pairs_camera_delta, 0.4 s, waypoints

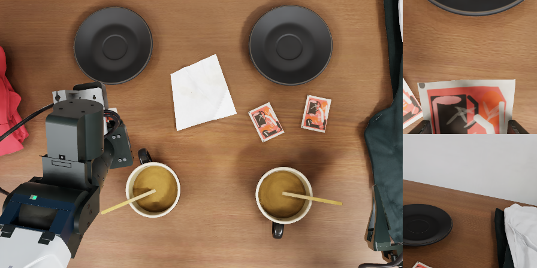R 285 77 501, -13 -97 20, 96 -17 -21, 91. L -161 -8 628, -5 -39 92, 99 -15 -2, 43. Camera 718, -6 -10 -99

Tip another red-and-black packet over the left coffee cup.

R: position x=+0 y=+0 z=+0 rotation rx=+0.1 ry=+0.0 rz=+0.0 | L: position x=-5 y=-26 z=+46 rotation rx=-16.8 ry=+4.3 rz=+1.3 grip=-15
